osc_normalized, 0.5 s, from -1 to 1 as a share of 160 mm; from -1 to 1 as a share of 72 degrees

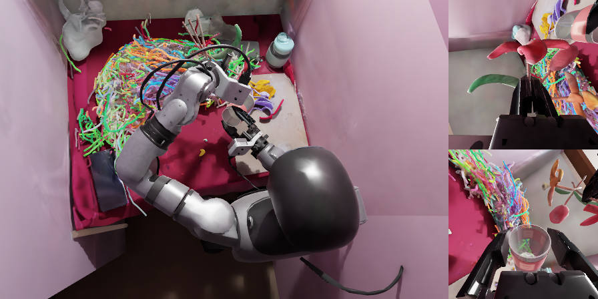R 283 42 147, 80 60 -3, 31 -37 88, 59. L 360 65 282, 59 -49 -64, -49 42 -77, 3. Camera 29 187 852, 22 -16 -96, -14 -98 13

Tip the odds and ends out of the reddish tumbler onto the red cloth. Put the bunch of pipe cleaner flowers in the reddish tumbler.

[-0.001, -0.122, 0.025, 0.150, 0.090, -0.052, -0.20, -0.004, -0.008, 0.007, -0.153, 0.077, 0.034, 1.00]
